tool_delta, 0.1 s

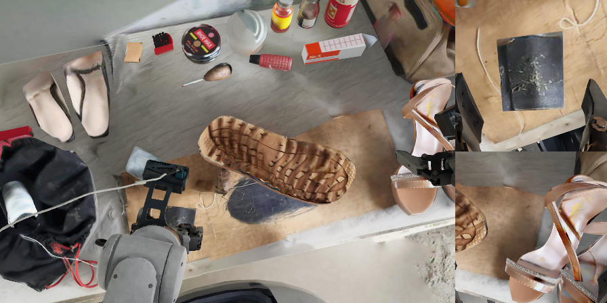R 309 776 241, -35 61 71, 89 -1 45, 126. L -93 924 119, 6 94 35, 98 0 -17, 92. Camera 956, 0 96 26, 100 0 0

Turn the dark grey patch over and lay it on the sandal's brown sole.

L497500507500500500499
